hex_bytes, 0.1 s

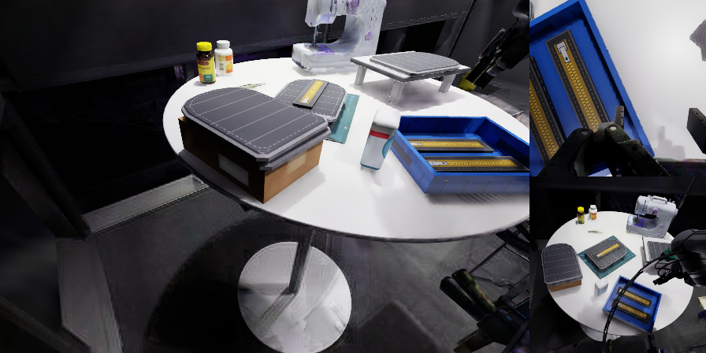R 440 161 531, -35 94 1, 39 13 91, 61. Camera 273, 2 63 78, 100 -4 0

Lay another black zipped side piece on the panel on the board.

81074480B7E57847554F9
